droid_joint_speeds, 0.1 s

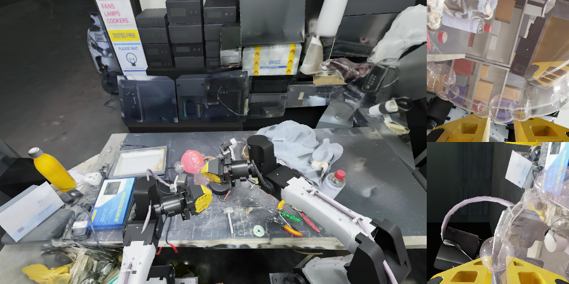R joints 31 76 61 -3 -52 70, 257 77 333, 10 98 -18, 9 -19 -98, 9. L joints 0 43 34 -12 72 -83, 196 73 293, 29 -95 -11, 23 -4 97, 16. Camera -114 49 842, 70 0 -71, -3 -100 -3

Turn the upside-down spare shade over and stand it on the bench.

[0.00, 0.00, 0.00, 0.02, 0.00, 0.04, 1.00, 0.03, -0.02, 0.00, -0.08, 0.02, 0.03, 0.68]
